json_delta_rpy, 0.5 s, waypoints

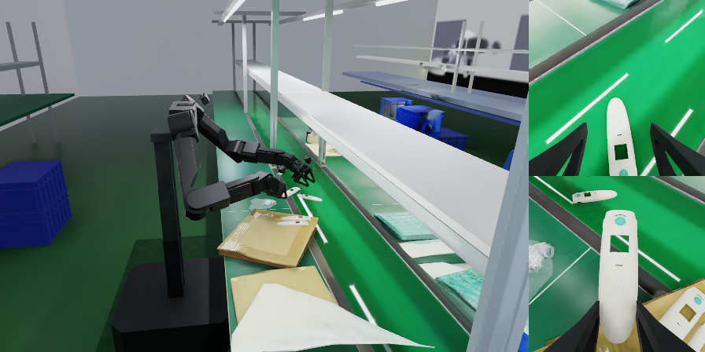R 435 -256 132, 56 46 -69, 65 -76 3, 34. L 636 10 86, 58 -54 -60, -70 -72 -3, 63. Camera 139 -1820 810, 13 93 -34, 99 -13 0

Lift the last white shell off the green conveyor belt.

{"right": {"position": {"x": -8.1, "y": -59.5, "z": 10.0}, "rotation": {"roll": 0.3, "pitch": -2.3, "yaw": -13.2}, "grip": 0.28}, "left": {"position": {"x": 0.0, "y": 0.0, "z": -46.0}, "rotation": {"roll": -1.0, "pitch": 1.7, "yaw": 6.0}, "grip": 0.64}}
